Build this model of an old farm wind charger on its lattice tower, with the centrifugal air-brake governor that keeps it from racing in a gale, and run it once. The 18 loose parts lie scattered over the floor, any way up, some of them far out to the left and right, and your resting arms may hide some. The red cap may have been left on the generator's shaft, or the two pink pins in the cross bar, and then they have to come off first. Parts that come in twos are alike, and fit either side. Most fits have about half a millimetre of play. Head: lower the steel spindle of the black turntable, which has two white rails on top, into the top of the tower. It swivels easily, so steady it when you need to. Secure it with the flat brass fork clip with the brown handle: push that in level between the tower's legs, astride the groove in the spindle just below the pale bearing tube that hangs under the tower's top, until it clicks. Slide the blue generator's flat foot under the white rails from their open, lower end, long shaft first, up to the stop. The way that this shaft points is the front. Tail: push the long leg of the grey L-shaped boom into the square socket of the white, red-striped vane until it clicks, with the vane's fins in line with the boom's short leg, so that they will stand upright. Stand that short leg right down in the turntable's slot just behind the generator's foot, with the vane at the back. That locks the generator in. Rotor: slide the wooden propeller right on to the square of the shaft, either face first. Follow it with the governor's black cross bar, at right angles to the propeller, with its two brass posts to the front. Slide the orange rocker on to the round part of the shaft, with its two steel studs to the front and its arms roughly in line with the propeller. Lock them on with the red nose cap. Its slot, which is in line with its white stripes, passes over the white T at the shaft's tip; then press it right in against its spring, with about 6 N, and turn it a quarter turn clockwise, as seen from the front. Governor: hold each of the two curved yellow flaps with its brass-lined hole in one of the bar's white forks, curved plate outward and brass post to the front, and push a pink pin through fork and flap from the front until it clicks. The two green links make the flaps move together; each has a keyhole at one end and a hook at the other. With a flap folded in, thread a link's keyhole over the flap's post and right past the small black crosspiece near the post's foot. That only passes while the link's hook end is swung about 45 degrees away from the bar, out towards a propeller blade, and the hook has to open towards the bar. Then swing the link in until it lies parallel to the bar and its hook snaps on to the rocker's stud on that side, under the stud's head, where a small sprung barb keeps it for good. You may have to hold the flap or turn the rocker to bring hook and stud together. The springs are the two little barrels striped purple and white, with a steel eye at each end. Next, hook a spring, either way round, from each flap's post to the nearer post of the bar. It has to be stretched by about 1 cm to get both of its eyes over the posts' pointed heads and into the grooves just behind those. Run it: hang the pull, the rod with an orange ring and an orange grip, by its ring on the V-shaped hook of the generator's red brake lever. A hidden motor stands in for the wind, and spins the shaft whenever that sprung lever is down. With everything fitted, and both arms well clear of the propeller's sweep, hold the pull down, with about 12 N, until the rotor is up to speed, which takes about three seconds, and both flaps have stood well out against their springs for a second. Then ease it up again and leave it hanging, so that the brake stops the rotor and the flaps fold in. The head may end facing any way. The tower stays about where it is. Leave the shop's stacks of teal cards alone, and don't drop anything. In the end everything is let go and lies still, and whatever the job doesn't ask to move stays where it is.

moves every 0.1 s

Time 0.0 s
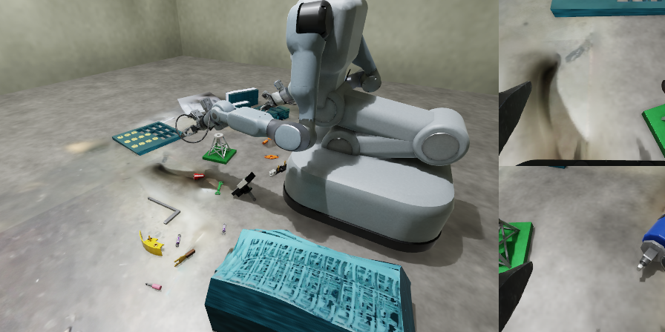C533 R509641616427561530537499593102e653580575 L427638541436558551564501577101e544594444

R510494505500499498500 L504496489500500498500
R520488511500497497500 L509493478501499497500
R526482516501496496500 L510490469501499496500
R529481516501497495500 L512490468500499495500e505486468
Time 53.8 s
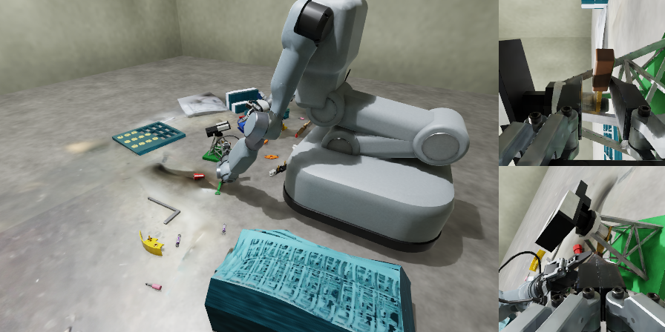C533 R487647599423529443484577562000e617578617 L470666576487499599501600501022e518593465

hold
R501501503503497499500
R501501505507495498500
R501500510512492498500
R501500510515489498500
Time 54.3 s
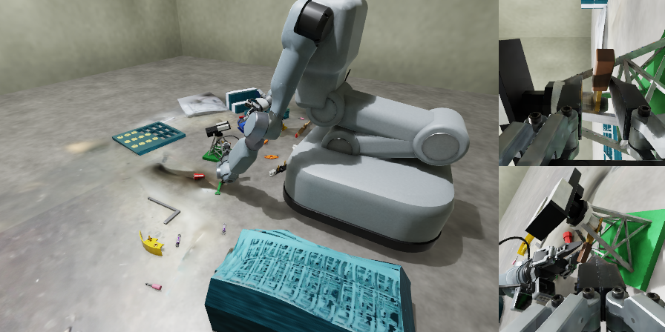C533 R488648601428537441481571568000e616576620 L470666576487499599501600501022e518593465

R500499511515489498540
R500498511515489498540
R501499510516488497540
R501498510516488497540
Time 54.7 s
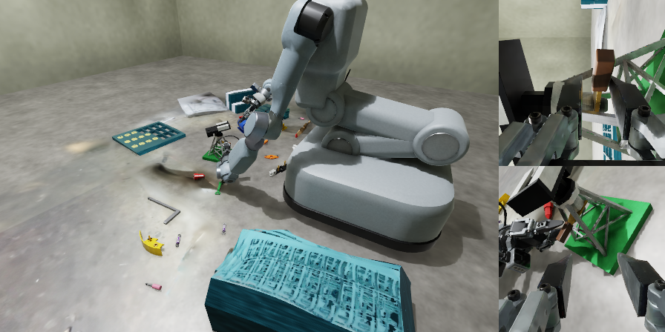C533 R489650607442556441471553580046e612570627 L470666575487499599501600501022e518593465

R500498510515489498540
R501499510515489498533
R501499510515488497518
R501498510515488497507e487482515
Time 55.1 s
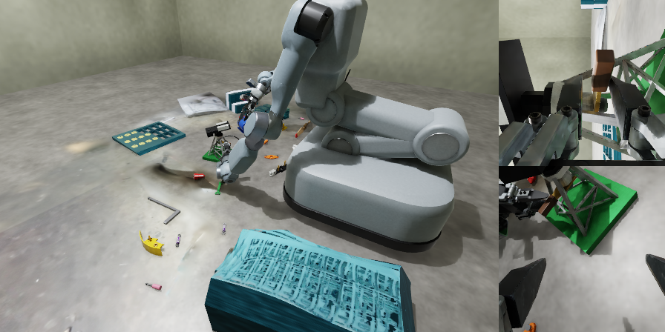C533 R491650611454571447459536584084e607564633 L470667575487499599501600501022e518593465

R500499511516489498500e488482514
R502501511516489498500
R502500509515488497500
R501499510515488497500
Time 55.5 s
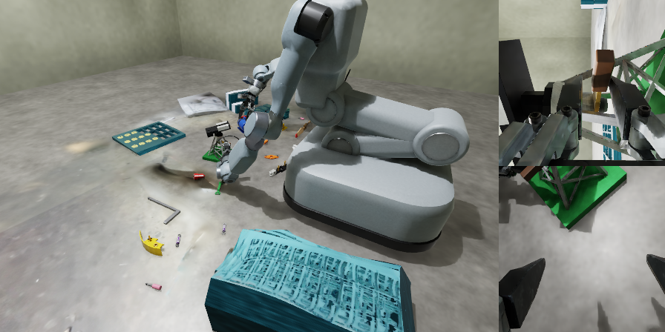C533 R492652617465584459447519583084e603559637 L470667575487499599501600501022e518593465

R500498510515488498500
R501499509515488497500
R502500510516489497500
R500499509515489498500 Le495498498
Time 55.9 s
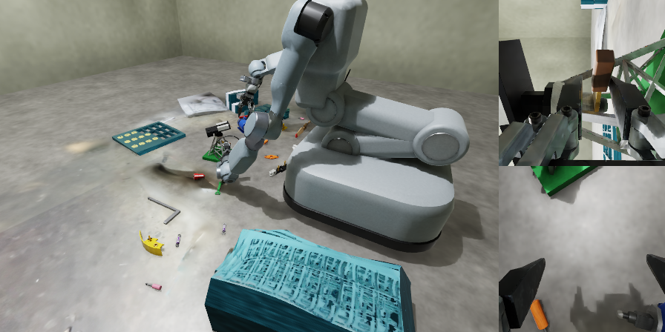C533 R493652623474593474435503576084e598554640 L470667575487499599501600501022e518593465

R500500507515488497500 Le495498498
R501500508515488497500
R500501506515488497500 L497498501
R501504507515488497500 L498498500
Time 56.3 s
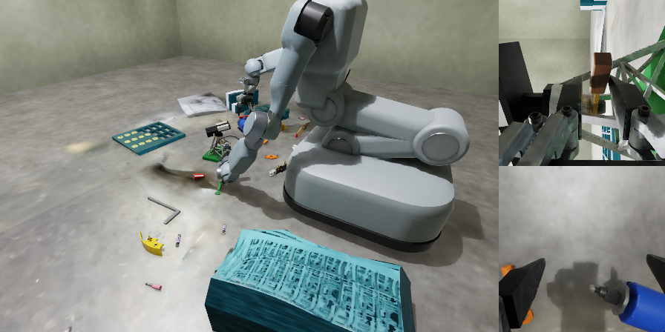C533 R495653627481598491425492565084e594551641 L470667575488499599501600501022e517593465

R500506506514488497500 L498498500
R502508508515488497500 L500500500
R502509508515488497500
R502510506515488497500
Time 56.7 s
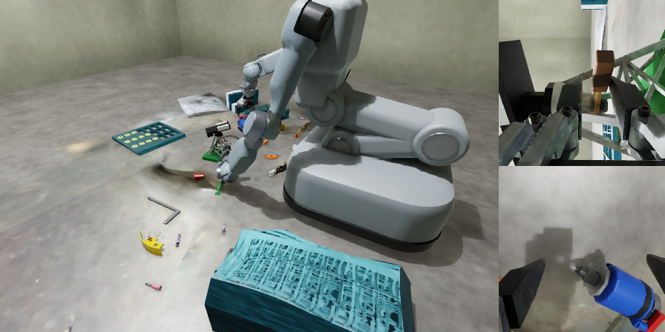C533 R496657633486598513413481546084e588550641 L470666575487499599501600501022e516593465

R501510507515489497500
R502510507515489497500
R502510508515488497500
R502511508515488496500
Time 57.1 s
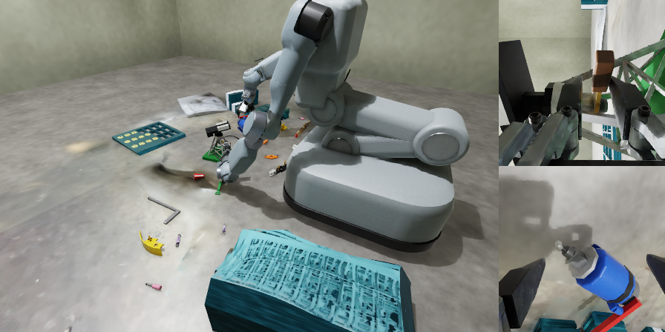C533 R497661638486593533407477527084e583550640 L470666575487499599501600501022e516593465

R502510508515488496500
R502510509515489496500e496516490
R504512509515490496500
R505515506514490496500
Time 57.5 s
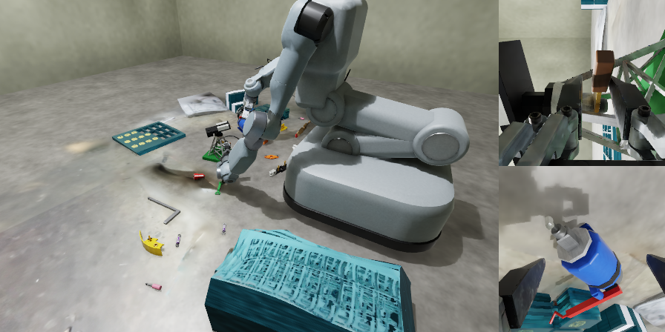C533 R497665643484584551403478506084e580555637 L470666575487499599501600501022e516593465

R505513508514489497500
R506513509514489496500
R506514509515489496500 Le495498499
R504513509515489496500e501520486 Le495498499
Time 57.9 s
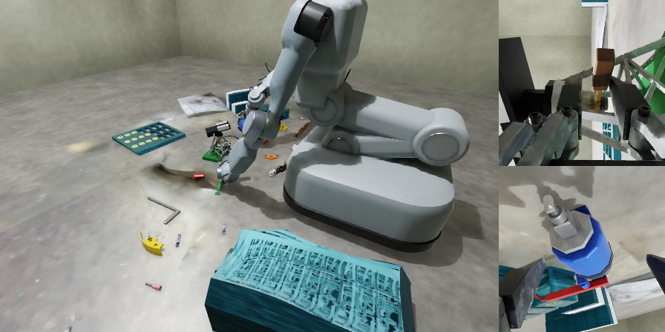C533 R497668648477572566403483484084e579561633 L470666575487499599501600501022e516593465

R507514509515490496500 L502501500
R506513509513491497500
R504509505508494497500
R503507505507495498500e508516489
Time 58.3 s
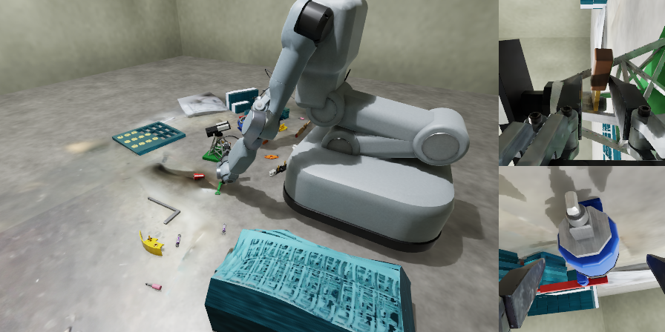C533 R499672652471561574405491471084e579566629 L470667575487499599501600501022e515593465

R499505504508494499500e511518487
R507511503507496498500
R504508503507496498500
R502506504507495498500
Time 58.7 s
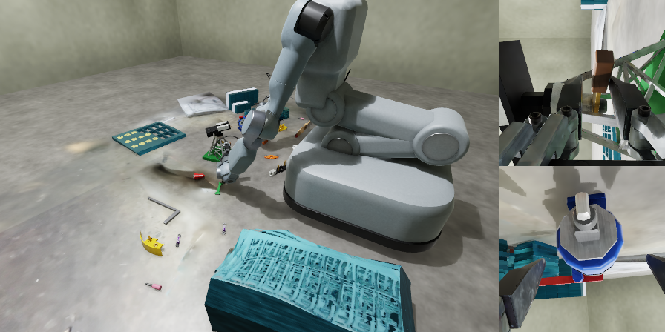C533 R499674654468554578407495464084e581570626 L470667575487499599501600501022e515593465

R502506504507495498500e512516488
R502505503505496498500e516517487
R506507500
R501502499
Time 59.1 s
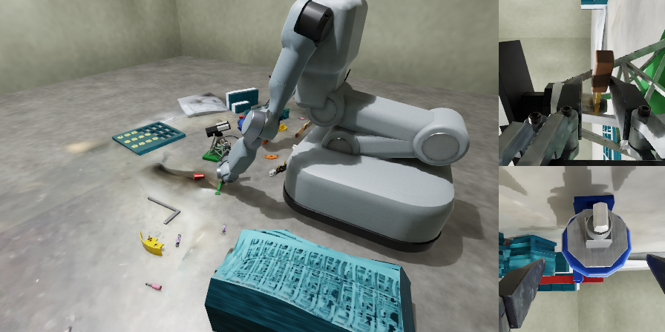C533 R500675656465549579409500459084e585575622 L470667575487499599501600501022e515593465

R498500499
R498500499
R499500498
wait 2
R495505508500500501500
R492509515500500502500
R496507518e505511489
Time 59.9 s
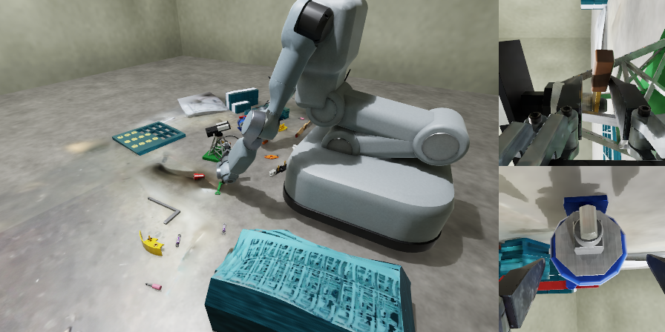C533 R497677659463549579409499458084e584576621 L470667575487499599501600501022e515593465

R499506516e507512488
R500509512
R498506511
R498504510501501500500
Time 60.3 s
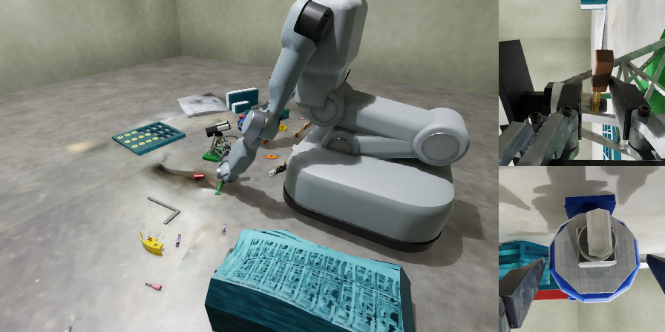C533 R496680663463549579409499459084e585579617 L470667575487499599501600501022e515593465

R498503509e503508490
R498503508e505509490
R503504505
R502503505
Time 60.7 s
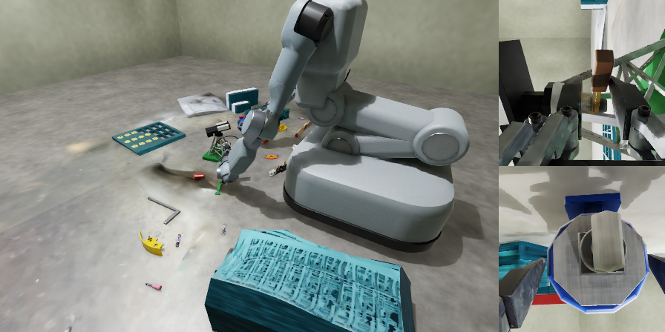C533 R495681665464548580409499459084e586581614 L470667575487499599501600501022e515593465

R499502504
R499502504e504506493
R499501504e505506492
R502503502499501501460
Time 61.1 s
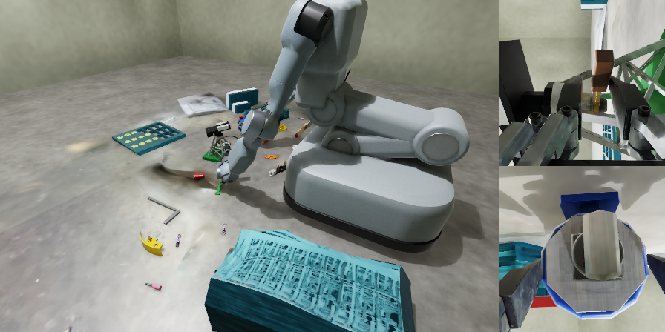C533 R494681666463548580409498459080e587583612 L470667575487499599501600501022e515593465

R502501502500501500460
R502500502500500500460
R501500501500500500460
R501500501500500500460
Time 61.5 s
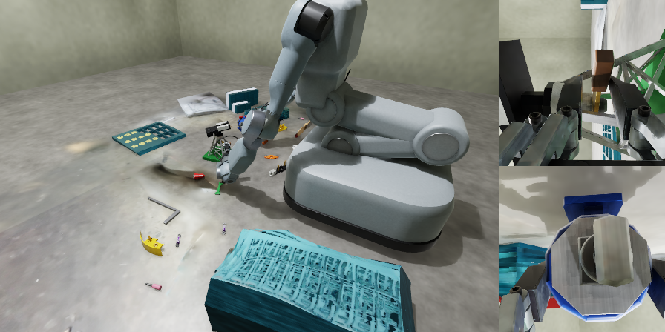C533 R495682666463548580409498459064e587583612 L470667575487499599501600501022e515593465

R501500501500500500460
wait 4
R500487500 L502500489
R499475499500499499490 L504500477
R485462488500492497490 L501490465499501499500
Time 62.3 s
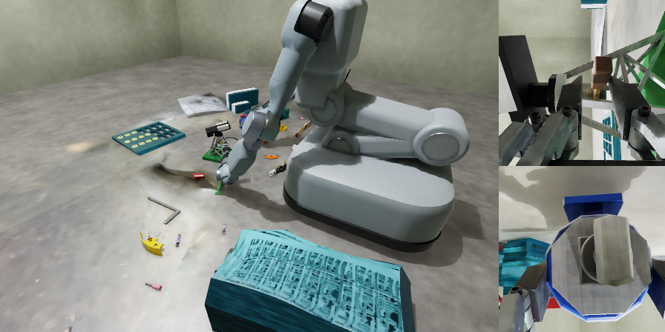C533 R498678666465551579409502458064e590580616 L470666569487500599501600500022e515591458

R471455475500485495490 L497478462497503499500
R463453467499482495490e510482522 L493465464497504499500
R464455467499482495490e507482520 L493459470498505498500
R468456470499483495490 L494458472498506498500
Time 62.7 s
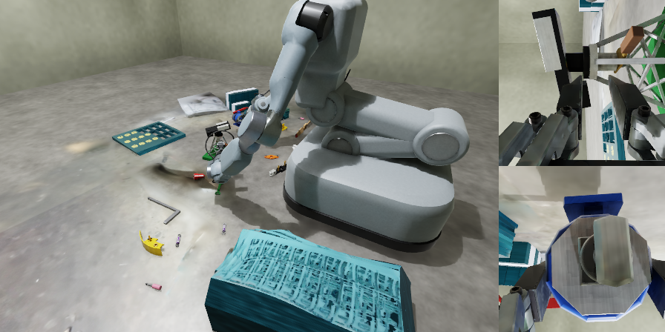C533 R488664653454558567423511438064e595573625 L465654553492506600503600494022e513583435

R468455472499483494490 L492459470497505499500
R470459474499485495490 L495469477497504499500
R471462476499486497490 L499479486498503499500e490479479
R476467481500489497490 L501486492e490484487
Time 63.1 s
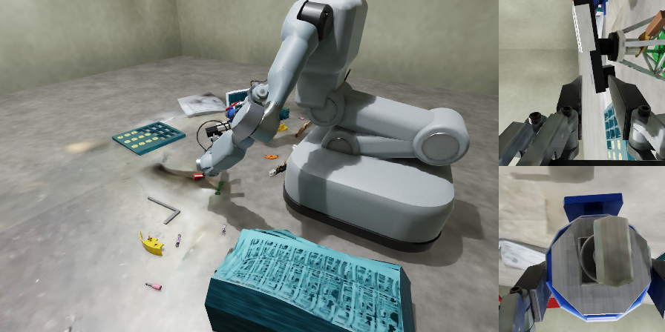C533 R480653643448565555439517423064e594566631 L462643544496509599504599491022e509573423

R477467482500489497490 L502494496
R476466480500488497490 L503497501
R477467482500489498490 L503499502
R476467481500489498490
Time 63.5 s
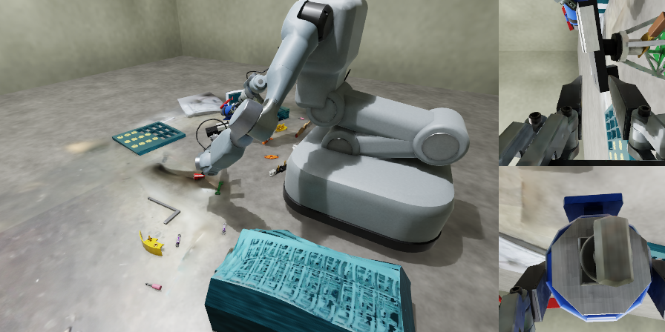C533 R474644634445570545454520414064e592561635 L462642544497510600504599491022e508571422

R476467479499488497490
R476467480499489498490 Le494496501
R475469479500489499490 Le493496501
R475472475499488500490
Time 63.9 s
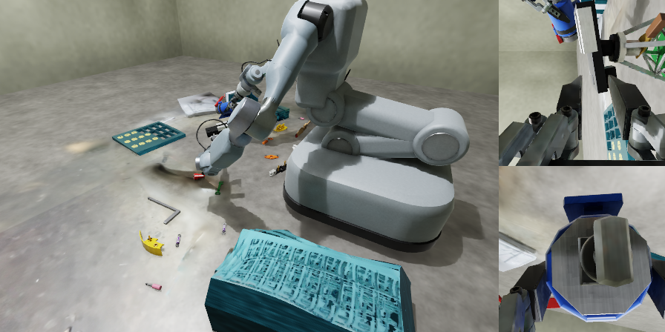C533 R469637627444575536468521408064e588558637 L462642543497510599504599490022e506570421

R474473471498487500490
R475477469498488502490
R475481468497489504490
R477485465497488505490e485486505
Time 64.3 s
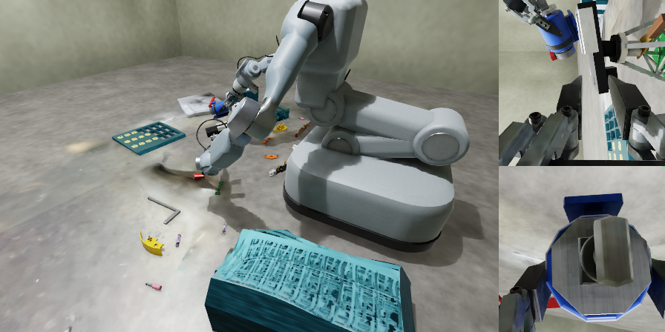C533 R461632613439577520486515402064e583555638 L463642544497510599504599490022e506570422

R483487478498492504490e487484506
R482487480499493505490 Le493496501
R479489473497491506490 Le493496501
R478491464496489506490
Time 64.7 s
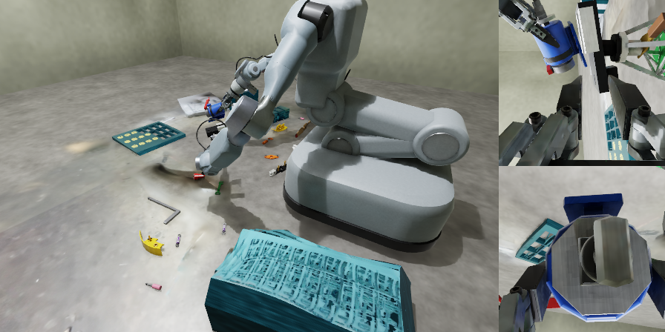C533 R456632602434575509499510401064e580551639 L462642544497510599504599490022e505569422

R483490478498493505490
R482490480498494505490e489493500
R479490474497492506490e486493499
R477489465496489507490
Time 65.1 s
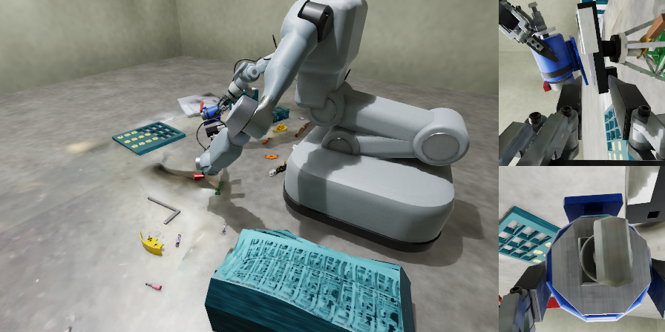C533 R451632591431572497510505401064e576551638 L463642544497510599504599490022e505569422

R483490478497493505490
R484491481497494505490
R481491478497493506490
R481490473497493505490 Le494497501
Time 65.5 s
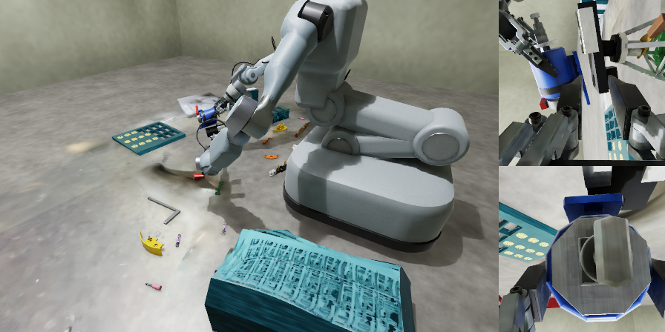C533 R448633582429569486520501402064e573551637 L462642544497510599504599491022e504569422

R484490479498494505490 Le494496501
R485489485498495505490
R488490492499498504490
R492493495499499503490
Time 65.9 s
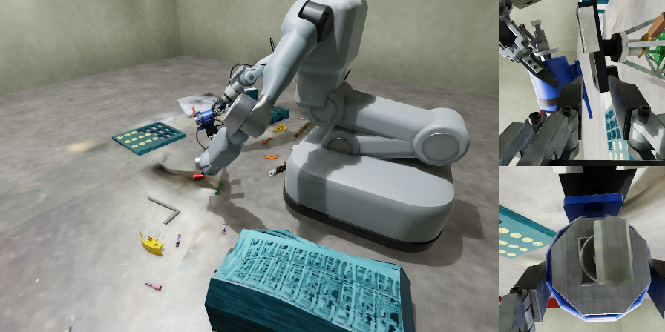C533 R445633577428567481525499403064e571552636 L462642544497510599504599490022e503568422

R495496497500499503490
R497499497
R497499497
R496497497499499503490
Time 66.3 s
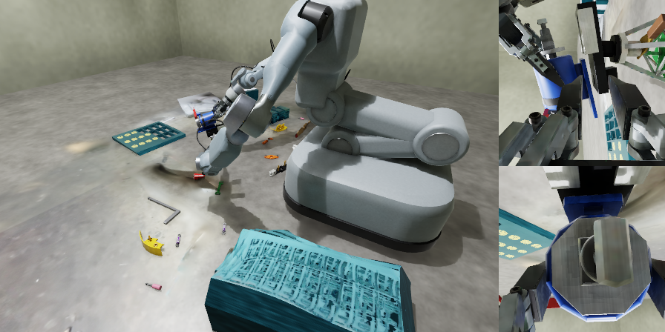C533 R447635576428567481526500403064e572553635 L463642544497510599504599490022e503568422

R496497497499499503490
R497497499
R495495500
R493492499
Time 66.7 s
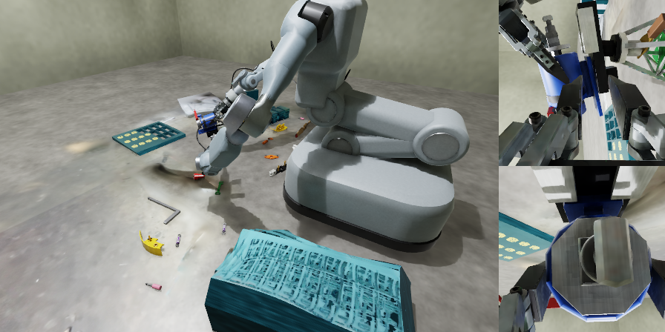C533 R448637576428566480526499403064e572553635 L463642544497510599504599490022e503568422

R493491498
R493490498
R493490498
R494491498
R495493498
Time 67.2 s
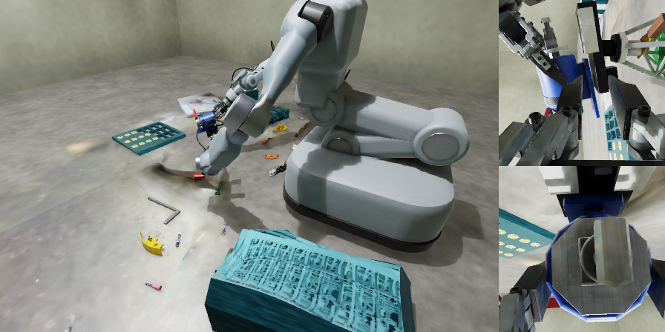C533 R446636576427565480526500403064e572553635 L462642544497510599504599490022e503568422

R497495498
R499498498
R499499499
hold
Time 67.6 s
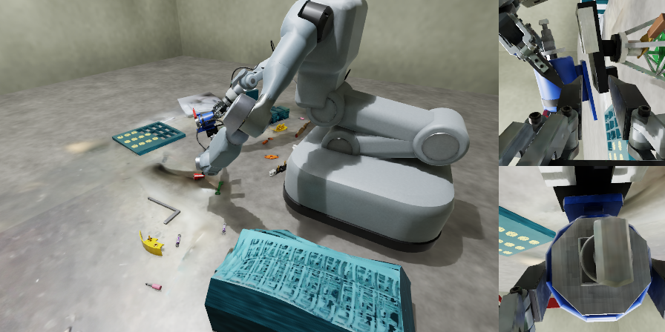C533 R446635576427565480526500403064e572553635 L462642544497510599504599490022e503568422

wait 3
R501502501499500501490
R503504502499501502490
R506507503
R508510504499501500490
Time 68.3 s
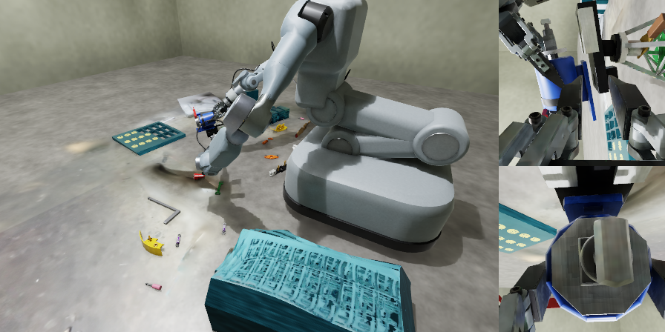C533 R446635576425563480525499403064e573554635 L462642544497510599504599490022e503568422

R507509501498501501490
R507509501
R506508502
R503505503
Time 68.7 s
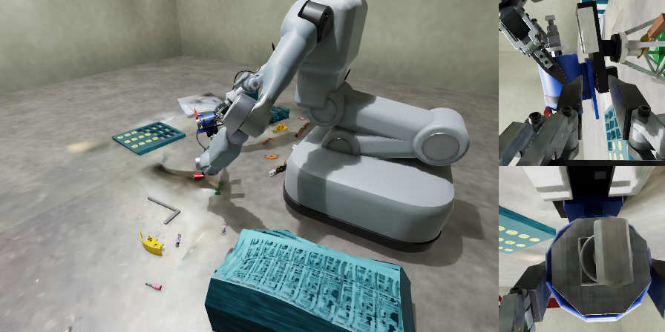C533 R447637576424561479525498403064e574555635 L462642544497510599504599490022e503568422

R504503503
R506503503
R506502501
R505502499
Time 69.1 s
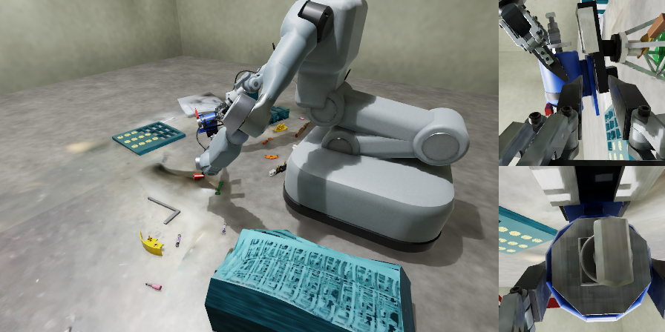C533 R448637577424562480524498403064e575554636 L462642544497510599504599490022e503568422

R505502499
R506502500
R506502500
R505501500
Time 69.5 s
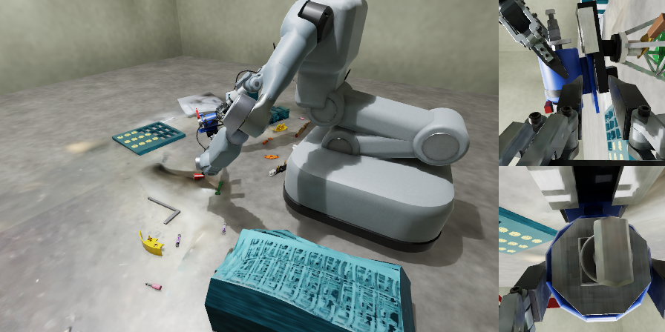C533 R449637577424562480524498403064e576554636 L462642544497510599504599490022e503568422

R505501500
R505501500
R507501500
R509501500
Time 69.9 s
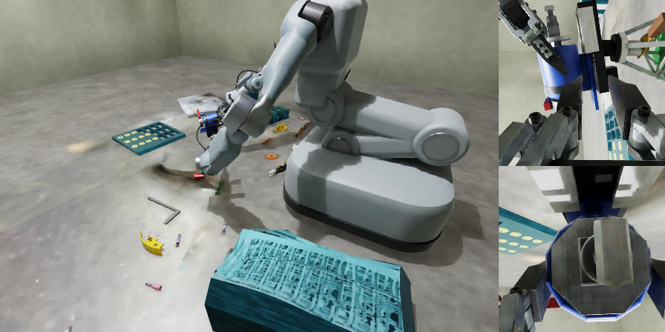C533 R451637578424562480524498403064e578554637 L462642544497510599504599490022e503568422

R507501500
R507500500
R508499501500500499490
R507499501
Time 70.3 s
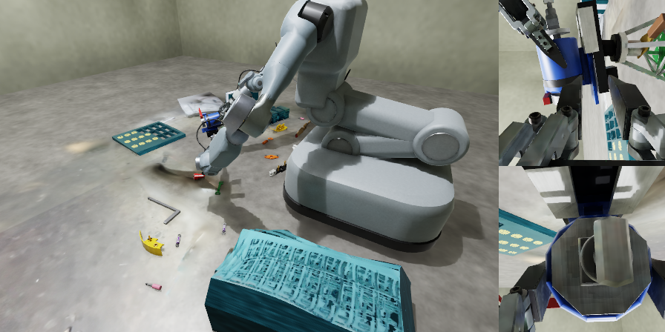C533 R453636578424562480524498403064e579553638 L462642544497510599504599490022e503568422

R506499501
R507499501500500499490
R507499501
R507499501
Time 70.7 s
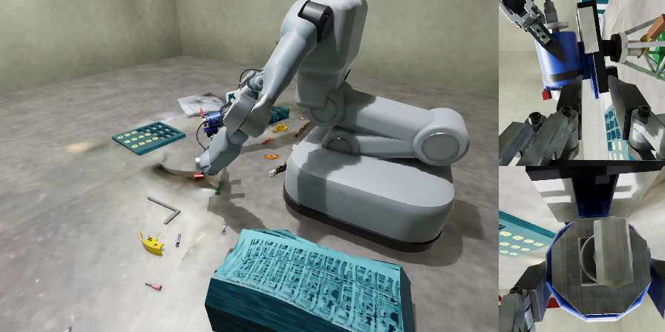C533 R456636579425563480524498403064e581552639 L462642544497510599504599490022e503568422

R507499501
R506499500
R506499500
R508499501
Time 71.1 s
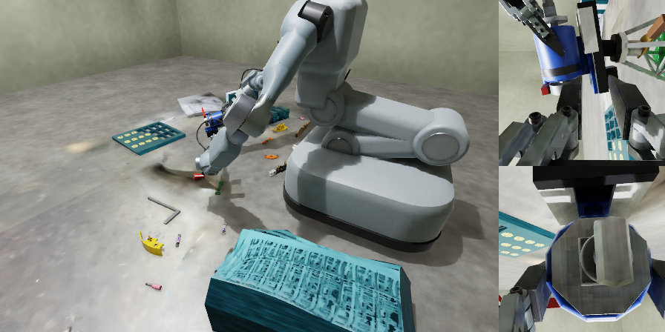C533 R458636579425563480524498403064e583552639 L462642544497510599504599490022e503568422

R507499500
R507499500
R507499501
R506499501
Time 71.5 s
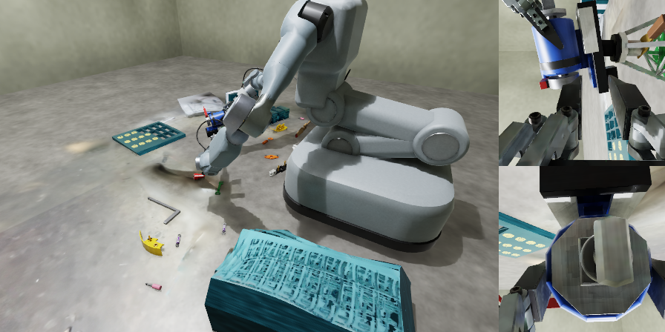C533 R460635580425563480524498403064e585551640 L462642544497510599504599490022e503568422

R506499500
R508499501
R507499500
R506499500
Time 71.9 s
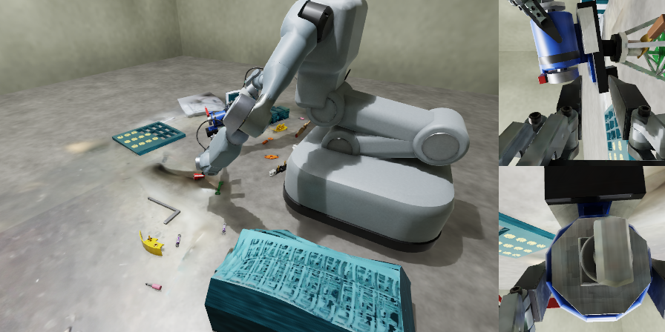C533 R462635580425563480524498403064e587550641 L462642544497510599504599490022e503568422

R507499501
R506499501
R507500500
R508501501
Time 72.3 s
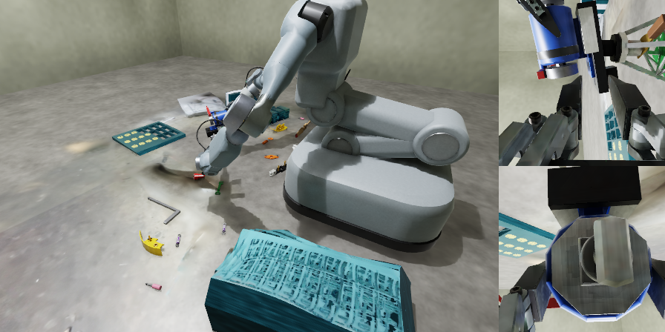C533 R464634581425563480524498403064e588550641 L462642544497510599504599490022e503568422

R507502500
R505502500
R504502500
R504502500
R504502500
R504502500
R504502500
R504502500
R504502500
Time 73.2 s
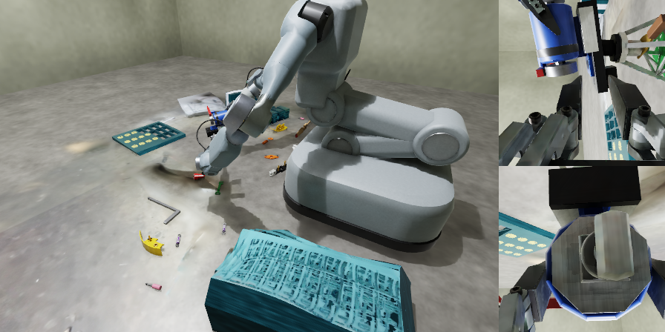C533 R464634581425562480524498403064e589550642 L462642544497510599504599490022e503568422

R504502500500500499518
R504502500500500499518
R504502500500500499516
R506509501501500498505
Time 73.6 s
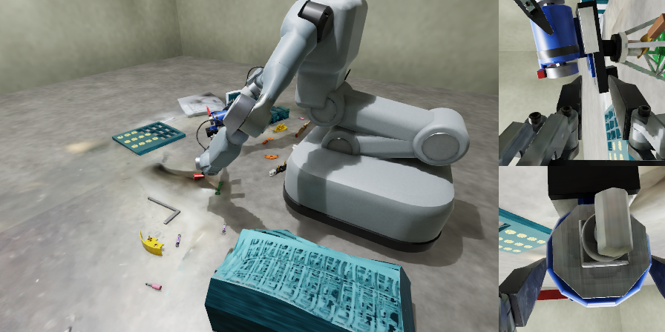C533 R464633581424562480524498403081e589549642 L462642544497510599504599490022e503568422

R506508501
R504506500
R502503501
R501502501 L497502495500498497500
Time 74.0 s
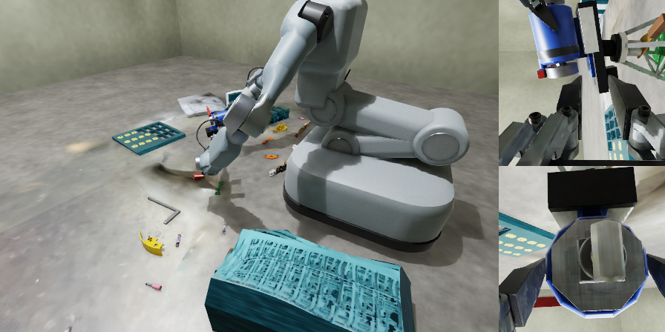C533 R465634581425563480525498403081e589549642 L462642544497509600505599491022e503568421

L495504490499494494500
L493510482498490490500
L494511479499488488500
L493511478498487487500
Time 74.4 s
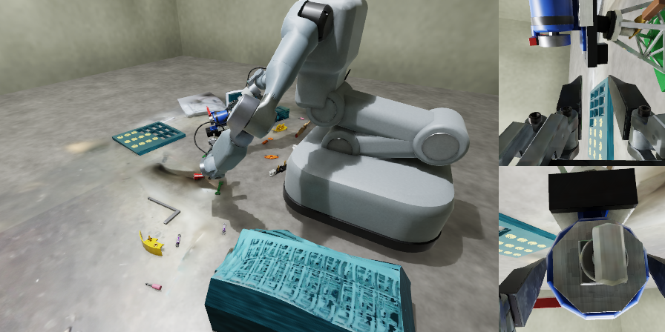C533 R465634581425563480525498403081e589549642 L458645536483513598521597491022e507566417

L493511478498487486500
L493509478499487487500
L494510478499487487500
L494510478499488487500
